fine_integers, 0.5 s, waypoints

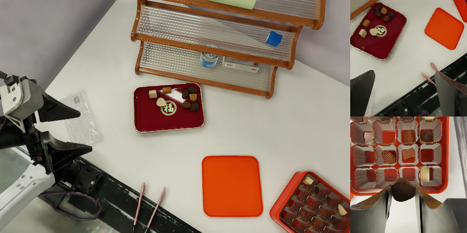R 208 -413 111, 67 -14 -72, -20 -98 0, 31. L 135 213 319, 70 -56 -44, -50 -83 24, 86. Camera 150 -2 761, 23 14 -96, 51 -86 0
20754,-41286,11100,28350,-2832,11316,3064,13465,21281,31877,22776,-4573,12914,8620

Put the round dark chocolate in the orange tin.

21455,-42359,10495,28301,-2292,11971,2533,13464,21278,31874,22775,-4585,12916,8620
